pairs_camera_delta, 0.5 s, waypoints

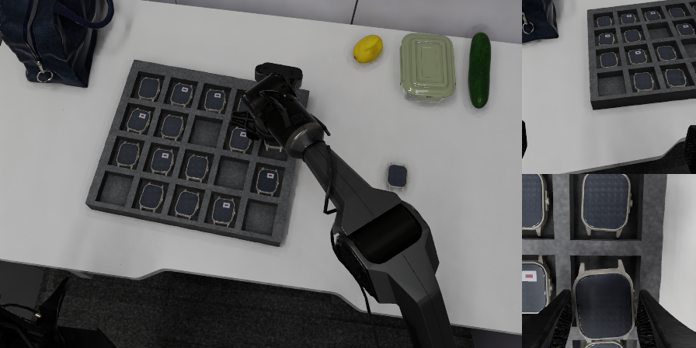R 26 -73 944, 6 15 99, 98 18 -9, 38. L -316 135 693, 20 -54 82, 95 32 -1, 100. Camera 936, 0 -36 -93

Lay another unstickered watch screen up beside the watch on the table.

R: position x=+184 y=-10 z=-2 rotation rx=-0.3 ry=+0.0 rz=+0.6 grip=-13 | L: position x=+0 y=+0 z=+0
